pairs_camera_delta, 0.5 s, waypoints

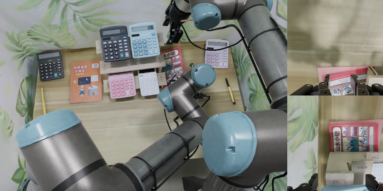R 98 -261 846, -26 33 91, 13 94 -30, 88. L 174 -59 922, -5 1 100, -99 12 -5, 43. Camera 922, 0 -31 -95

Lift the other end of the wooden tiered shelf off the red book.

R: position x=-6 y=+7 z=+22 rotation rx=-0.3 ry=-0.1 rz=-0.4 grip=-1 | L: position x=-5 y=-22 z=+33 rotation rx=+0.0 ry=+0.2 rz=-0.2 grip=+1
